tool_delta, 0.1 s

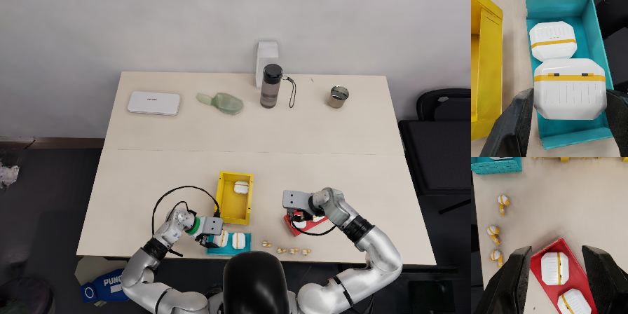R 170 873 223, -47 88 2, 11 4 99, 41. L -60 946 157, 65 73 -20, -18 -11 -98, 54. Camera 998, 0 90 43, 100 1 0

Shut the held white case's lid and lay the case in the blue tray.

R497505497498499502501 L499501500499499499487
